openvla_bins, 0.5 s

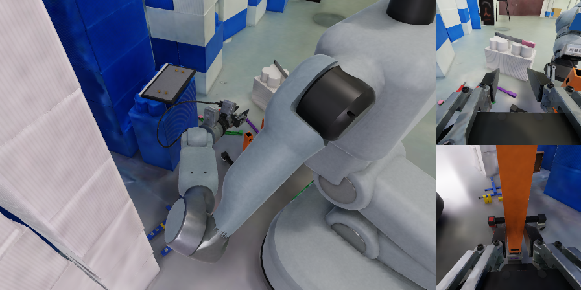R 187 -25 1113, -74 68 6, -54 -63 56, 24. L 95 -138 1065, 55 -44 71, 83 37 -41, 43. Camera 1000, 0 -67 -75

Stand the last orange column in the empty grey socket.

129 132 133 127 127 126 0 128 128 128 128 128 128 112
